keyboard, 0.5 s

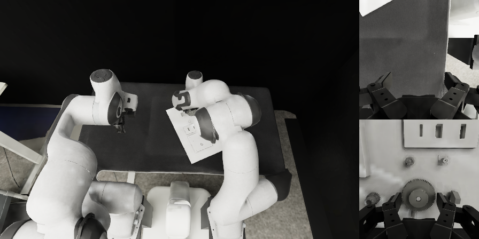R 80 1140 699, 0 100 0, -91 0 -41, 59. L -245 859 458, 0 100 1, -3 1 -100, 85. Camera 1177, 1 88 48, 100 -1 0

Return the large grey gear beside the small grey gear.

-
